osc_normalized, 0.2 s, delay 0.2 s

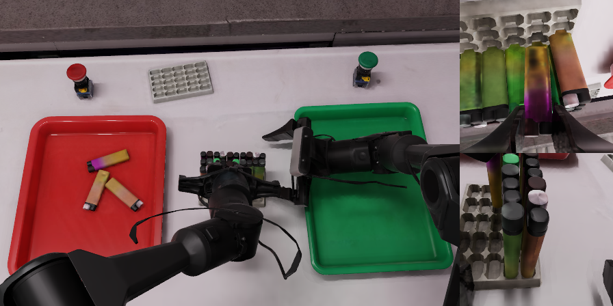R 374 -91 27, 19 83 -52, 98 -15 12, 100. L 339 -13 92, 71 4 -70, 9 99 14, 22. Camera -2 0 871, 43 -2 -90, -6 -100 0

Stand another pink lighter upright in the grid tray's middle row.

[0.000, 0.000, 0.000, 0.000, 0.000, 0.000, -1.00, -0.001, 0.006, -0.010, 0.000, 0.000, 0.000, 0.78]
